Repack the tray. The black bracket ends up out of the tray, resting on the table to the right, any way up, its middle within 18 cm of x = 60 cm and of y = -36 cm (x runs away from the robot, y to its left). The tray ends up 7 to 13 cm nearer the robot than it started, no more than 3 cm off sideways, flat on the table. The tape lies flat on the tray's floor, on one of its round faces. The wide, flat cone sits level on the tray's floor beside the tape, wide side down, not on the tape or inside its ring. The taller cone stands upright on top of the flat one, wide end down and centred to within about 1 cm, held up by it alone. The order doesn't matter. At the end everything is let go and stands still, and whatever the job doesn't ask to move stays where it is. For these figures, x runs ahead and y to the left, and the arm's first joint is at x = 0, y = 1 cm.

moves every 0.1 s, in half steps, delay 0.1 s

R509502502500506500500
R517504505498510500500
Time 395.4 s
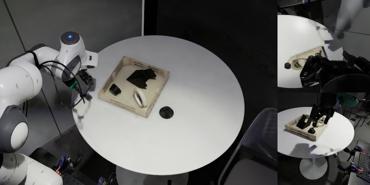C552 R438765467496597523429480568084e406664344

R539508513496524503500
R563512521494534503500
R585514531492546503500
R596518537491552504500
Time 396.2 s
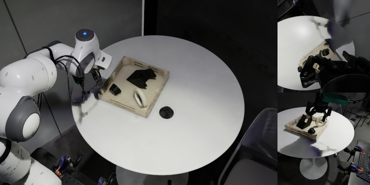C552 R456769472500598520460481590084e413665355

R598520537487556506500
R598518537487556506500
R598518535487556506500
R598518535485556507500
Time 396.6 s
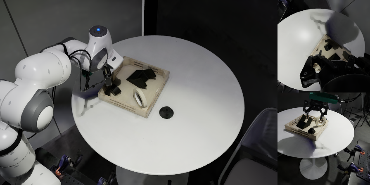C552 R471772478502599516490484598084e421668366

R598520535485556507500
R600520536485558507500
R600520536487558506500
R600520536487556506500
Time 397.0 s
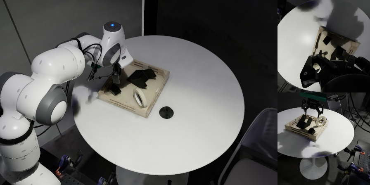C552 R484775483502599511518489598084e429673375

R596520535487554506460
R589518530487550505460
R574516527489542504460
R563514523488534502468
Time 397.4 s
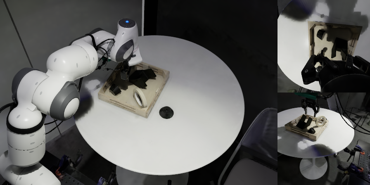C552 R495777486501600507539493592067e435679382

R552510519490528502477
R543508514490524502486
R536506510492522501495
R532504506492518501500
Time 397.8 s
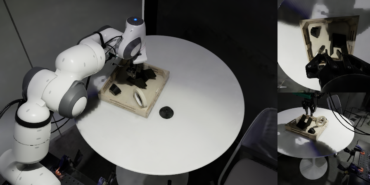C552 R502779490501600504552496585040e439684388

R525504504492514501500
R523502504492514501500
R523504504492514501500
R523504504494514501500
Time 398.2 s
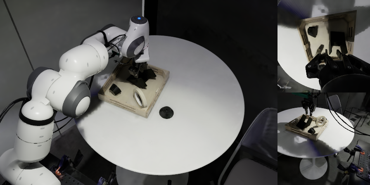C552 R505779491500600503557498582040e441687390

R518504501494510501500
R512504500494508501500
R508502497494506501500
R505500495494504501500
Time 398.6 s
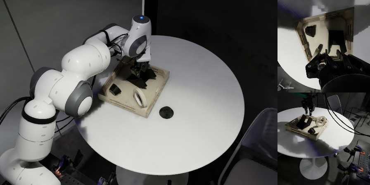C552 R507780492501600502560498580040e442689392

R503500495496504501500
R503500493
R503500493
R503500493
R503500493
R503500493
R503500493
R503500493
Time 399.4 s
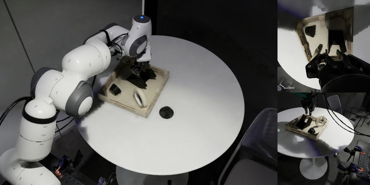C552 R507780492500600502561498580040e442689392

R501500496
hold
hold
hold
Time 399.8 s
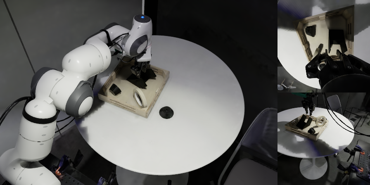C552 R508779491500600501561499579040e443689392

hold
R500518500
R502534498
R501552496
R501564496
R502564498
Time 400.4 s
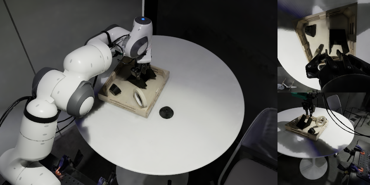C552 R508785490499600499562501579040e443691393

R502560498
R500550500
R500542500
R500532500
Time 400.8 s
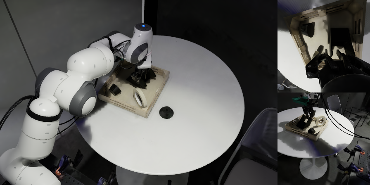C552 R508792490499600499562502579040e444693395

R500524498
R500516498
R500510498
R500506498504498497460
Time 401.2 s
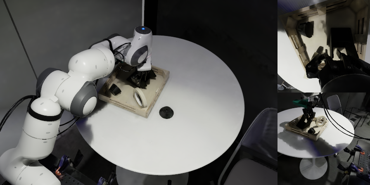C552 R508796490499600499562502579040e445694396

R500504498504498497460
R500504498504498497462
R500504498504498497471
R500504498504498497480
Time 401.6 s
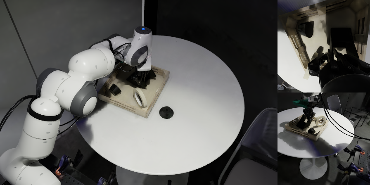C552 R508796490499600499562501579015e445694396

R497502496502498498489
R497500496502498500494
R497500496500498500494
R497500496500498500494
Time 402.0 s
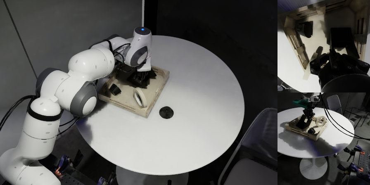C552 R508796491500600500562500579006e445694395

R497500496
R497500496
R497500496
R497500496
R501490494
R504478491
R520446478500496500494
R535414467500492500494
R554384449500488502494
R568364437498486502494
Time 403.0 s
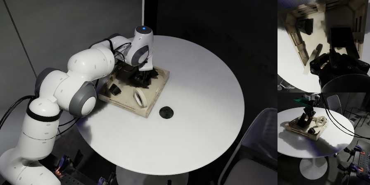C552 R512790488501600500560499580006e445691393

R580368428499486504494
R586380425499484504494
R583422430499484504494
R578456437499484504494
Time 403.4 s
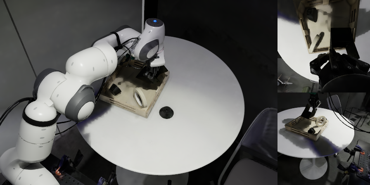C552 R523774478502600500555499584006e446688388

R573482444499486506494
R569500446499486506494
R572508450501486506494
R574512452501486506494
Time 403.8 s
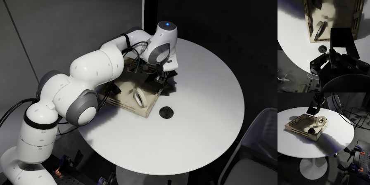C552 R535771467502600499549500587006e449687384

R559510469503490506494
R562510470503490506494
R566510470503490506494
R573512466505488505494
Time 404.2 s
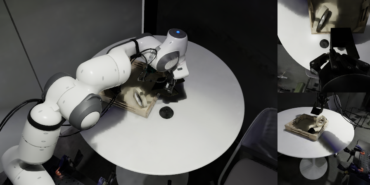C552 R544774459502600498545501589006e453689383

R562508474505490505494
R566510472505490505494
R568512471505490505494
R575514466505488505494
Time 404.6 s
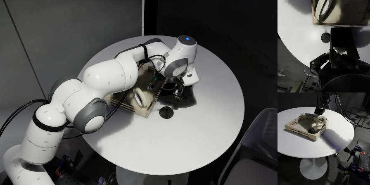C552 R554777451502600498540501592006e458692382

R560510475505490505494
R564512472505490507494
R566512470505490507494
R572512462505488507494
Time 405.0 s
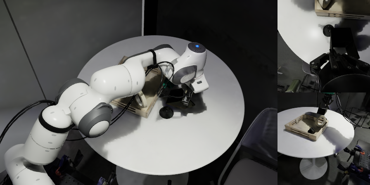C552 R563780444503600497536502593006e462696381

R560510471505490507494
R564514470505490507494
R566518470505490507494
R571522465505490507494
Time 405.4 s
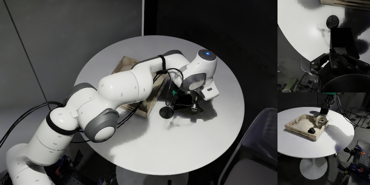C552 R572782437502600497531502595006e468701379

R560520473507492507494
R562526470507492505494
R560528473507492505494
R558526473505490505494
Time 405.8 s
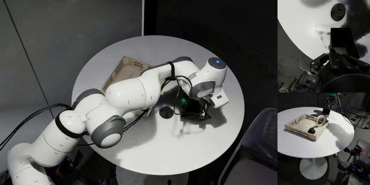C552 R581787430502600497528502596006e473708378

R554524474505492507494
R547524481507494507494
R540522486507494505494
R533518492507494505494
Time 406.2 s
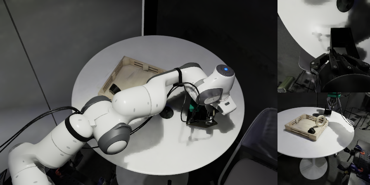C552 R587790426502600497525503597006e478716377

R524514496507496505494
R520510498507496505494
R518508497507498505494
R514506497507498505494
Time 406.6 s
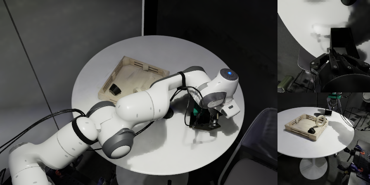C552 R591793424502600497523503597006e481723377

R510508498509498504494e517548491
R508512499509498504494e515538491
R504508499507498505494
R504502501507498505494
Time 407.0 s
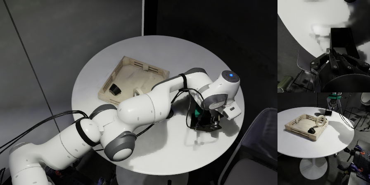C552 R592795423501600497523503597006e482727377

R502500502507498503494
R500498502507500505494e507520493
R500498500507500505494e507514493
R500496500507500505494e507514493
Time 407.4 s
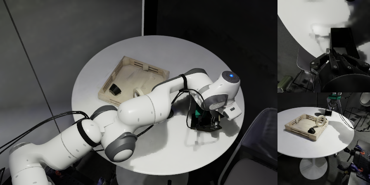C552 R593796424501600497522503597006e482729377

R498498500507500505494e507512493
R498498500507500505494e507510493
R498498498507500505494
R498498498507500505494
R498498498507500505494
R498498500507500505494
R498498500507500505494
R498498500507500505494
R498498500507500505494
R496498501507500505494
R496498501507500505494
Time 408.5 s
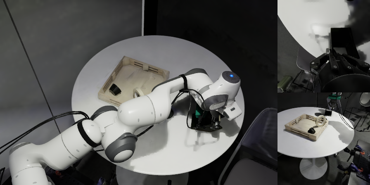C552 R593796424502600497522502597006e483729376

R496498501505500505494
R496496503
R497498505e504508497
R499498504e502502498
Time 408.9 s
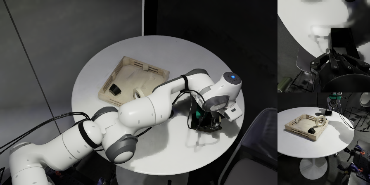C552 R593795423500600499523501597006e483730376

Re500496498
Re498490498
Re498488498
Re498486500
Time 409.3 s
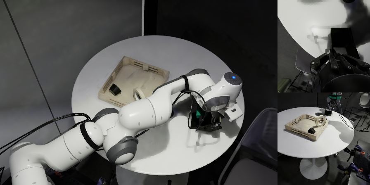C552 R593796424500600500523500597006e484732376

Re496484501
Re496484501
R498500498500498500529e498486498
R498500498500498500529e498486498
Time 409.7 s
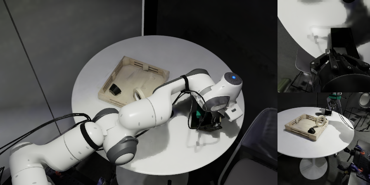C552 R593795424500600500523500597007e484732376

R498500498500498500528
R497498496500500500519
R497496494500500500511
R497496494e498486498
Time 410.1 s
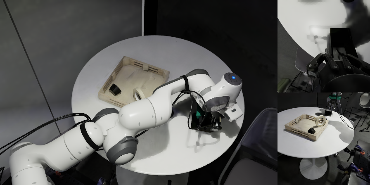C552 R593796424500600500522500597035e484732376

R495494495e498486498
R495494495e498488498
R495494495e498490498
R495496495e498490498
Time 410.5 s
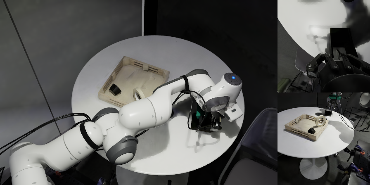C552 R593796424500600500522500597035e483731376

R495496495e498492498
R495496495e500492498
R495496495e500494498
R495484495e500492498
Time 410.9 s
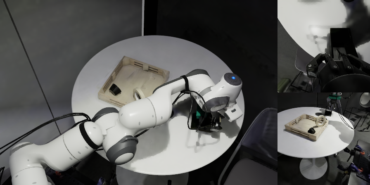C552 R593796424500600500522500597035e483731376

R495472497e500496500
R486458501498496498500e482432501
R478458500497494496500
R460446503495490495500
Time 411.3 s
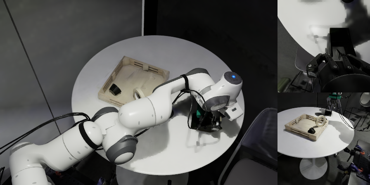C552 R594793425501600501522499598035e483728376

R434448508490486490500
R410450507487480484500
R393456504484478481500
R364480491481478485500
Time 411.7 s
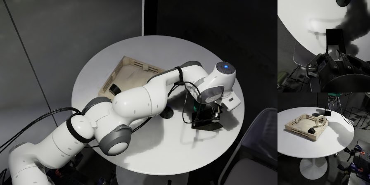C552 R593782432513599502515496599035e477714377

R365532464480486500500
R382578443479492510500
R393578447482492503500
R409530470486486488500
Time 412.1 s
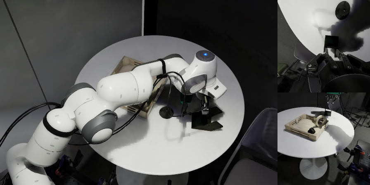C552 R579781433517599497505502600035e464695377

R426494483489488486500
R412468496490486481500
R404460499490484477500
R395462503489482476500
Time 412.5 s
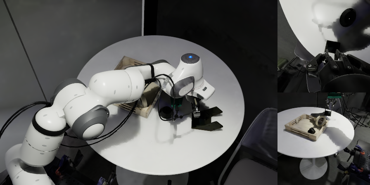C552 R571781434524597494497506600035e458688376

R414472496492488481500
R410474496492486481500
R412472496494484479500
R405470501491482475500
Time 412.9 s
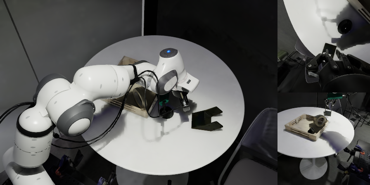C552 R559777438535593492488513598035e447680373

R422476498494488481500
R417472501494486481500
R417470501496484478500
R410466507493480475500
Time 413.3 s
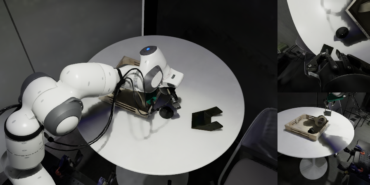C552 R549774440543590492481518597035e439675370

R425474502496486480500
R420472505496484480500
R418470505496482478500
R408468511495478474500
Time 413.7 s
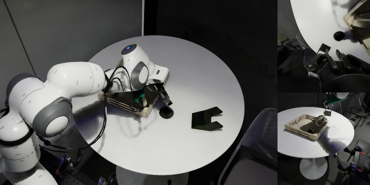C552 R538771443554584493473525593035e432671366

R426474506499484482500
R420472509499484482500
R418470509496482480500
R409466513495478474500
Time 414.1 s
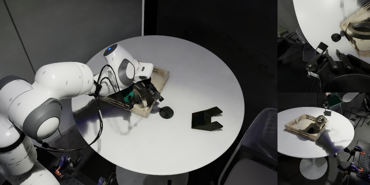C552 R529768446561579495468530590035e426668362

R426474508496484480500
R421474504496484480500
R420476505494484479500
R420476505494482477500
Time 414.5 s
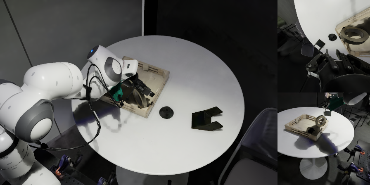C552 R517765450570572501461537584035e421666358

R420504507493482475511
R427530503493482475511
R447536498496486480509
R464546494497490486500
